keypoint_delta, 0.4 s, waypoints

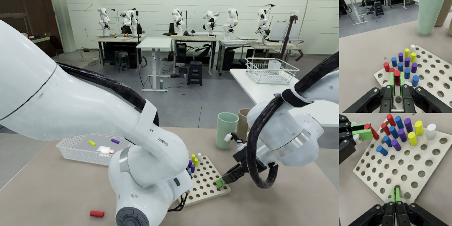R 182 534 478, -65 76 7, 53 38 76, 0. L 37 500 514, 30 41 86, 94 5 -35, 12. Camera 565, 1 48 88, 100 -1 0

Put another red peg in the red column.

R500500500 L501512503496491506518494498
